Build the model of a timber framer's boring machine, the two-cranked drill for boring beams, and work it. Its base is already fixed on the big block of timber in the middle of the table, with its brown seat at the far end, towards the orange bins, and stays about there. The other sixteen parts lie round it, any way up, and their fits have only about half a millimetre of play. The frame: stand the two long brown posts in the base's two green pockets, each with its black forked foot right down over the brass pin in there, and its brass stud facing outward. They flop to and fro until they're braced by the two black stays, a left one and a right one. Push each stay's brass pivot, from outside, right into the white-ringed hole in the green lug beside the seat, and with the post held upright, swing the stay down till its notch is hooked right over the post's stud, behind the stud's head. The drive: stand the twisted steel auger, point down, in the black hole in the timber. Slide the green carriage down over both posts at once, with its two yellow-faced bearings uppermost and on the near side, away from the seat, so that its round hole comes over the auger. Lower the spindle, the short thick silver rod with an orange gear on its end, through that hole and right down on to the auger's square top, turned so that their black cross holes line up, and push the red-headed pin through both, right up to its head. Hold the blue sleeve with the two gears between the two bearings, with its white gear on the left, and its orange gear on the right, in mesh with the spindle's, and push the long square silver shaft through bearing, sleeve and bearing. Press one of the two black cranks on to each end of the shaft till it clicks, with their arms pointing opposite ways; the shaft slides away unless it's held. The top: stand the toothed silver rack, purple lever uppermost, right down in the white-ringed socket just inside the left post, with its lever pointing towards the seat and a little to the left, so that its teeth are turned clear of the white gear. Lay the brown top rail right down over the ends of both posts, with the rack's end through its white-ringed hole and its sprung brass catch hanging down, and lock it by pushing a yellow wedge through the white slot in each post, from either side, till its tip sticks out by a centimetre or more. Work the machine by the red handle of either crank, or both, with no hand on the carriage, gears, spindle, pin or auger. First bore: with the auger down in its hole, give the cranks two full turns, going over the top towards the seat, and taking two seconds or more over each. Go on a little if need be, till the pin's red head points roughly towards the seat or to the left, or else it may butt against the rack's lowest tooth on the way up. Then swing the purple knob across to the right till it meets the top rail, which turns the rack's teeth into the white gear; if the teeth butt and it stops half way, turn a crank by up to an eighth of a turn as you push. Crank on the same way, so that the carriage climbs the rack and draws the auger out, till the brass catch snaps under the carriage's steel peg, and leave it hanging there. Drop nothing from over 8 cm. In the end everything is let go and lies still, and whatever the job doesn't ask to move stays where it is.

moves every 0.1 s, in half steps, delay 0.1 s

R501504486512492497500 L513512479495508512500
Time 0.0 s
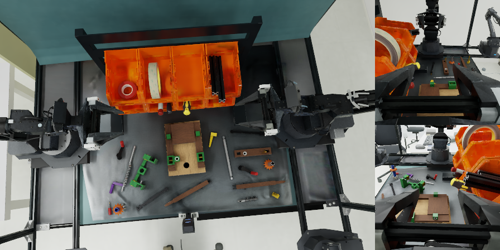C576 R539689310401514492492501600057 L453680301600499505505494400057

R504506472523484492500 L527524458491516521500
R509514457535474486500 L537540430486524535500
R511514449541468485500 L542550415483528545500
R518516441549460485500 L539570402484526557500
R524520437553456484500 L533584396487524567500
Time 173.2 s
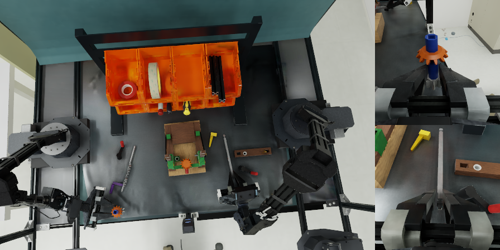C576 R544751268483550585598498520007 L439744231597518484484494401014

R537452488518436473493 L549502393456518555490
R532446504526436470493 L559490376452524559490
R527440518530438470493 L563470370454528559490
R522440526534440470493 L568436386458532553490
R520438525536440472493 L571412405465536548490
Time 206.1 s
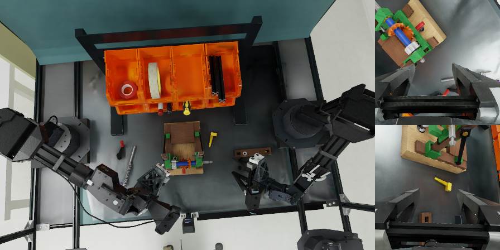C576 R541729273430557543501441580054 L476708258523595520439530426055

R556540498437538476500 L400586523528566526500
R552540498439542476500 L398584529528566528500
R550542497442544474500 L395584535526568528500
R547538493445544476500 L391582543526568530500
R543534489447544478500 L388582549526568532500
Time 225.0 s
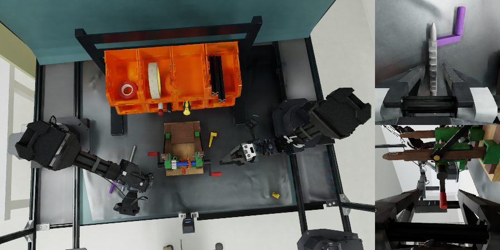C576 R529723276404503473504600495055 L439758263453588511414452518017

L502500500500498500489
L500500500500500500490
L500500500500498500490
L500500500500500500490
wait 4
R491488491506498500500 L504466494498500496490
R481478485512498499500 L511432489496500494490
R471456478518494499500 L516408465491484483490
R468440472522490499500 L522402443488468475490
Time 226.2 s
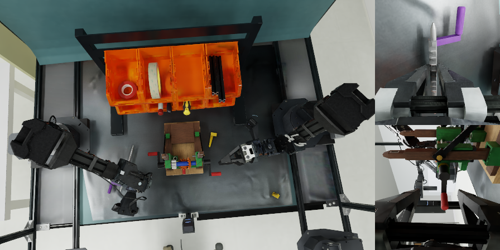C576 R527721275404505473505600501055 L439753263453588510414452516010

R472416472530486502500 L522396419480452471490
R476402470534482504500 L522392407474442468490
R490386477539478511500 L521382403468438472490
R499376484543476513500 L517374403464436473490
R516370495549476517500 L522368419463432481490
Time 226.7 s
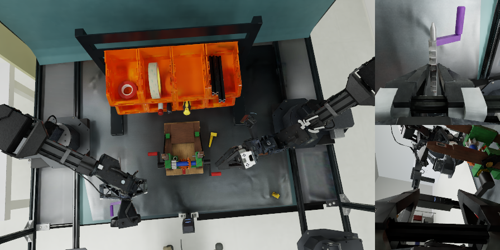C576 R524703271407511464500596529055 L442732247471594482407468482010

R530370506551476519500 L526368436465430488490
R533370518557478520500 L536370464470430494490
R530370530565482520500 L549372485474428498490
R472390528558490508500 L563382518482426505490
R416414520548498497500 L573390541487426507490
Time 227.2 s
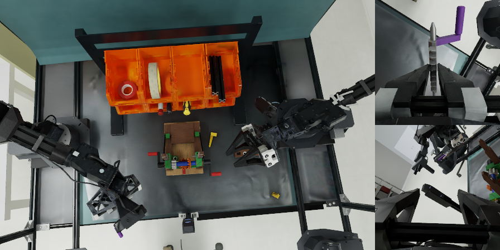C576 R530677276412518456481572567055 L447708239492589456429464440010

R375436516537498490500 L574392559493426508490
R359446510529494488500 L574388567493426508490
R359448512519488489500 L565388575494428506490
R363450515517484493500 L559390582494426506490
R379466504510484499500 L549392581494430504490
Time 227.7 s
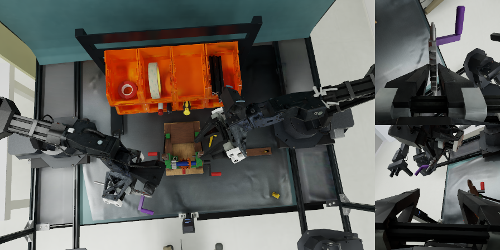C576 R504667280416536460481549585055 L461689253508588453479456413010

R396482491504488500500 L540394583492432503490
R437484484498492502500 L529406572492440501490
R471482486 L522416566494448500490
R491478491 L511440539496470496490
R494478494 L507462517498486494490
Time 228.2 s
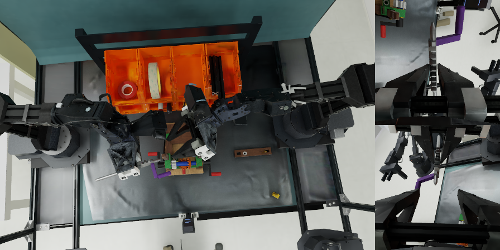C576 R488666281419539457477546586055 L468673270522588458525453416010

R496478494 L506476502501496492490
R496478494 L504478498501500492490
R496484496 L504478496501500492490
R498492496 L504478496499500492490
R500494498 L504484496498500494490
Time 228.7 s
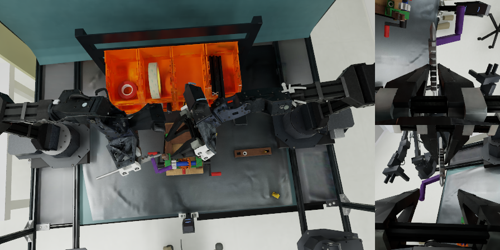C576 R488664280418538456476546585055 L468671272525588458528453417010

L502488498
L500492498
hold
hold
hold
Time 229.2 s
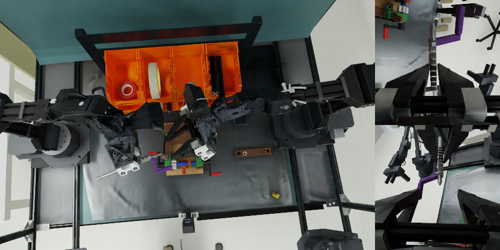C576 R488664280418538456475546585055 L468669271527587458527452417010

hold
R487508485502500504479
R472514470504498506479
R465518462504496506488
R462518463504496504500
R467514478
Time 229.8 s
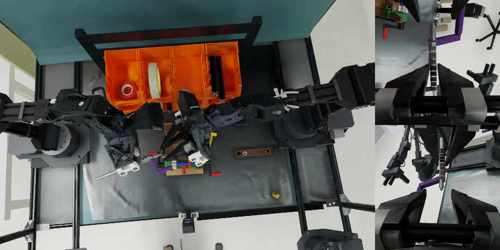C576 R483666276418536456474545585035 L468669271527587458527451417010

R473510484
R483506489
R489504489
R494500498502500502500
R495498508502502502500
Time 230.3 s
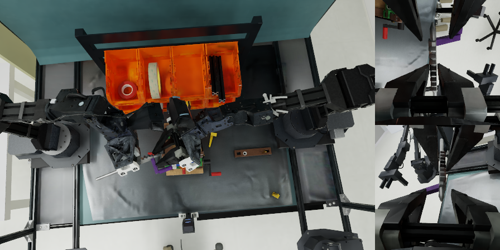C576 R478669274418536456474545586035 L468669271527587458527451417010

R495498508
R498498506
R498498506
R498496506
R500498504
R500498504
R500498504
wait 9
R500500500500500500465
R500500500500500500465
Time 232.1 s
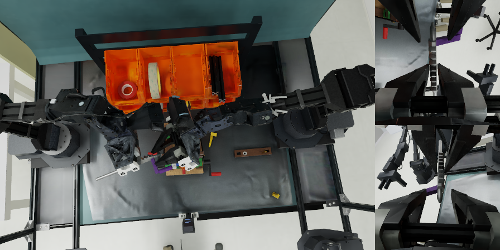C576 R478668274417536457474544586028 L468669271527587458527451417010

R500500502500500500479
R502498500500500500493
R500500500500500500493
R500500500500500500493
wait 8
L502502500500500500514
L502502500500500500512
L500500502500500500509
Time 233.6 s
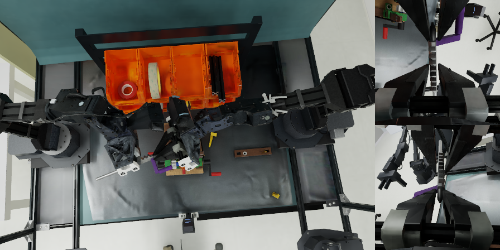C576 R478668274417536457474544586007 L468669271527587458527451417016

hold
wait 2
R502500496 L495484508
R503500492 L491468517
R503500492 L486450525500500500535
R502498494 L484442533500498500534
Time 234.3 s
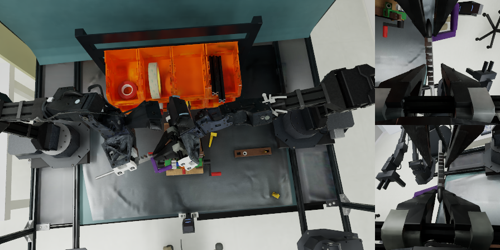C576 R477669275417536458474543587007 L467666272526587458526451417027

R509496487510492503493 L490462523500498502521
R513494481522484507493 L497486512500498502505
R520488477537474515493 L504504506
R524480478545468519493 L506506504
R525472484551466523493 L506508504
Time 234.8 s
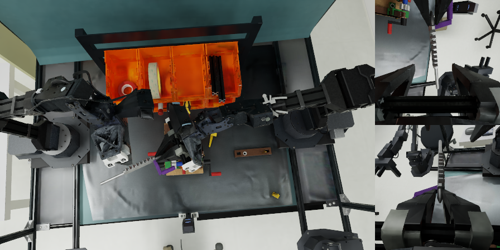C576 R479670273420540456464527589007 L465659275527586458525451416054

R525470490556464526493 L506508502
R525474492559460524493 L506508504
R522482495561460524493 L504506502
R520486499559460522493
R520486503559460522493
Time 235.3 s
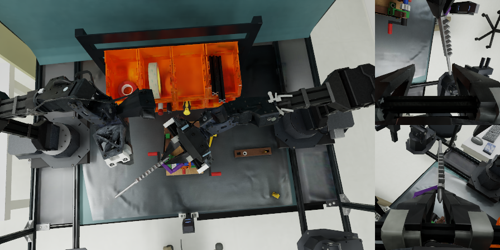C576 R484669272426548453438478576007 L465659275527587458526451417054

R522486503559458522493
R522488505559458522493
R522486507557458522493
R524486508557456520493
R524488508557456518493
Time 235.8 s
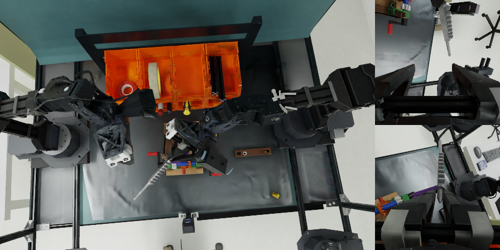C576 R489670274433560456427440531007 L465659276527587458527451417054

R523490510557454518493
R525488512555454516493
R525488514555454516493
R525488516555452514493
R525490518555450512493
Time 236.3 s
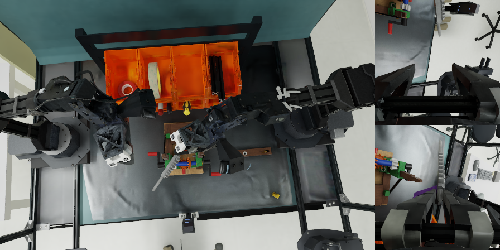C576 R493670277439571464435430472007 L465659276527587458527451417054

R525490522555450510493
R524488524555450510493
R526490526556450508493
R526490528554450506493
R518500527554448498493
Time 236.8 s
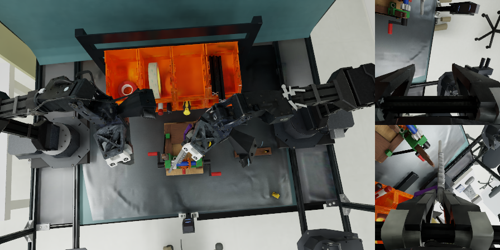C576 R499670283446580475462450422007 L465659276527587458527451417054

R510512529555448494493
R487536519553450484493
R471556510552450475493
R450580495538464469493
R437598482526478468493
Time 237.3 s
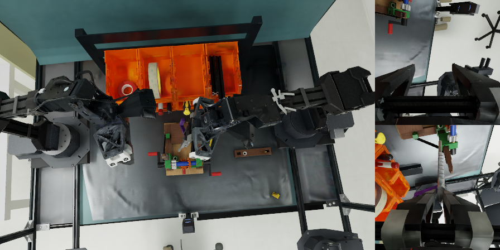C576 R498675288459591491496488401007 L465659276527587458527451417054

R444602468516488475493
R459592461509494485493
R480556469505496492493
R491528483
R496508496
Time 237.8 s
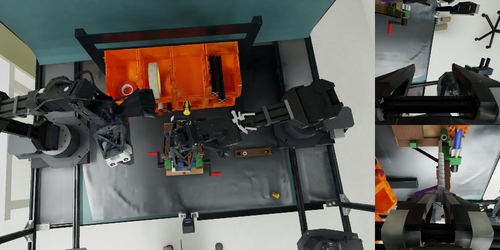C576 R489692283472596497504498400007 L465659276527587458527451417054

R498506500
R498506500
R498504500
hold
hold
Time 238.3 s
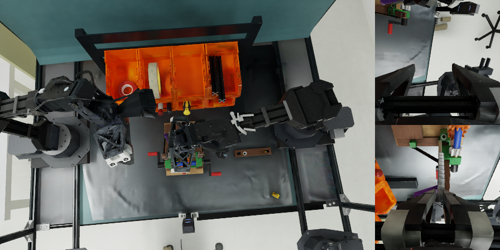C576 R488693283472596497503498400007 L465659276527587458527451417054

hold
hold
R498510494500498500493
R499518492500496500493
R498522494
R502522496
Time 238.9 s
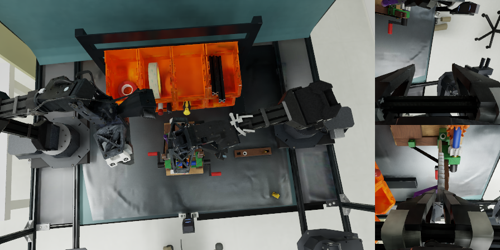C576 R487694282472596497504498400007 L465659276527587458527451417054

R502522498502496496493
R502522496502494496493
R502526494500494496493
R502526494
R502520496
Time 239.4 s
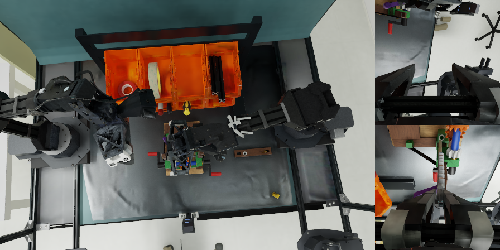C576 R487697281472596497506499400007 L465659276527587458527451417054

R502516498
R504512498
R504510498
R506510500
R506510500
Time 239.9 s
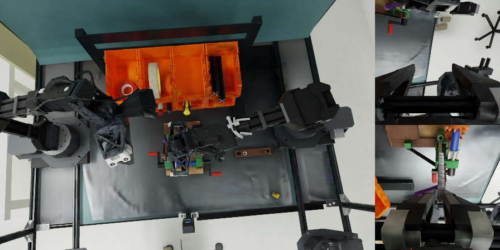C576 R487698280473596497506498400007 L465659276527587458527451417054

R504506500
hold
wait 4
R498500500
R498502498
hold
